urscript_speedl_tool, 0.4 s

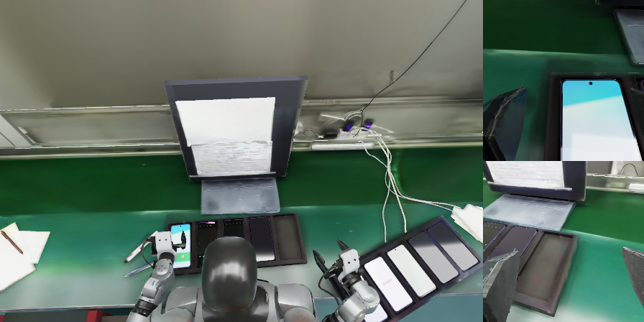R 253 915 284, -40 26 88, 91 7 40, 80. L -266 1011 365, -8 42 90, 100 0 9, 79. Camera 1086, -1 83 56, 100 2 0

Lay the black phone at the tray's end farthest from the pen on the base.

speedl(in_tool([0.002, 0.004, 0.031, -0.02, 0.03, 0.02]), a=5) # right
rq_move(0) # right
speedl(in_tool([-0.001, 0.000, 0.000, 0.00, 0.00, 0.00]), a=5) # left
rq_move(0) # left
